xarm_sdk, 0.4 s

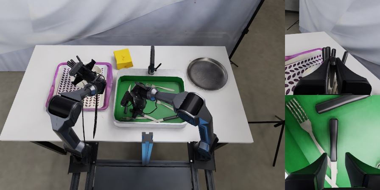R 221 12 59, 1 -1 -100, 91 -41 1, 31. L 421 346 204, 70 66 -26, 71 -65 27, 10. Camera -170 3 974, 47 -1 -88, -2 -100 0
right.set_servo_cartesian([220.6, 12.1, 59.5, 179.4, 0.2, 66.1])
right.set_gripper_position(263)
left.set_servo_cartesian([420.6, 346.3, 204.3, 134.0, -68.2, 91.3])
left.set_gripper_position(88)

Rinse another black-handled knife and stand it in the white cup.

right.set_gripper_position(269)
left.set_servo_cartesian([421.9, 344.6, 206.4, 132.3, -68.4, 92.4])
left.set_gripper_position(0)
